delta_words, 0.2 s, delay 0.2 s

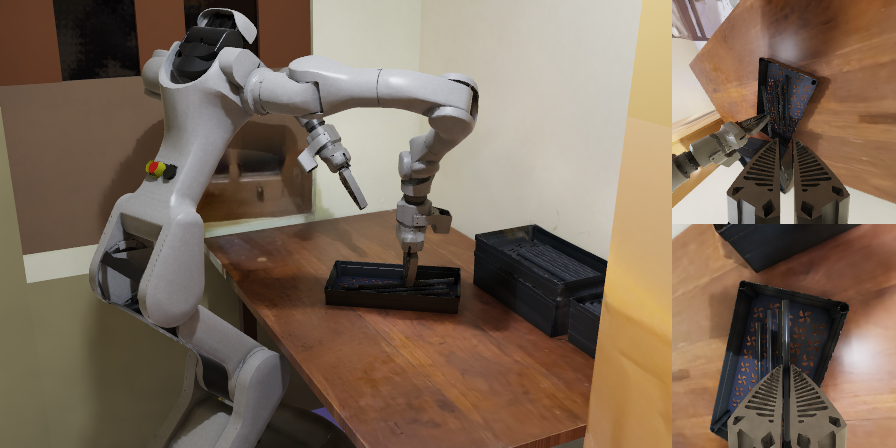R 189 827 1837, -3 98 18, 14 18 -97, 10. L 70 673 2009, 51 77 -38, -9 49 87, 22. Base. Camera 888, 0 34 94, 100 0 0

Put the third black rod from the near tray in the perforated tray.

R left 2 down 24 near 3 tipaway 0 close 10 L tipaway 0 open 1 B500500500
